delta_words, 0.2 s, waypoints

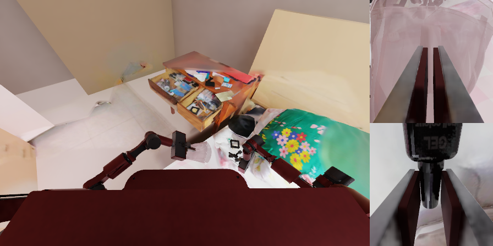R 446 920 336, 33 94 -2, 61 -20 77, 14. L 48 718 366, 79 61 6, 0 8 -100, 3. Base. Camera 938, 0 78 63, 100 0 0

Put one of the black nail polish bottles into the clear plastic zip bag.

R left 2 up 22 near 1 tipaway 0 close 14 L right 0 tipaway 0 close 3 B500500500
